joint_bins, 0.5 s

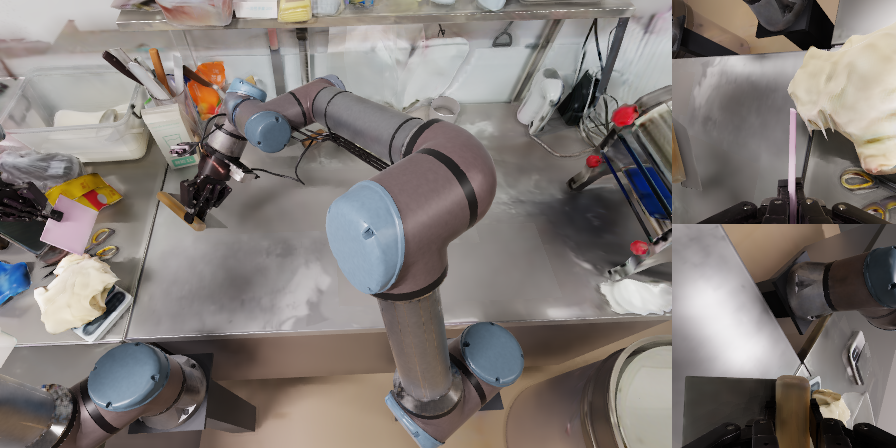R joints 122 -64 84 -94 -45 -21, 337 263 208, -54 50 -68, -50 46 74, 28. L joints 124 -82 100 -83 -118 32, 349 573 218, -3 -60 -80, -17 79 -59, 6. Camera -143 -31 923, 53 -3 -85, -6 -100 0

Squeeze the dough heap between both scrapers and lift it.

131 124 137 110 109 139 1 120 136 130 127 124 137 1
